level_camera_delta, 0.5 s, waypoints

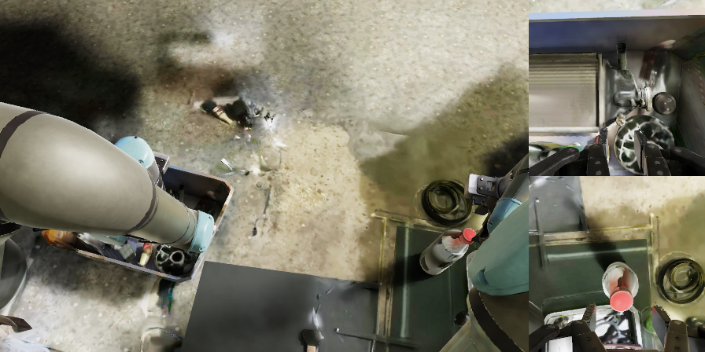R 458 921 342, -1 100 0, 26 0 97, 60. L -263 1060 429, -3 100 4, 96 4 -28, 30. Camera 1219, 0 89 45, 100 0 0

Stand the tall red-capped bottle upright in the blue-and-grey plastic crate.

R500503499500500500499 L420410500500500500500
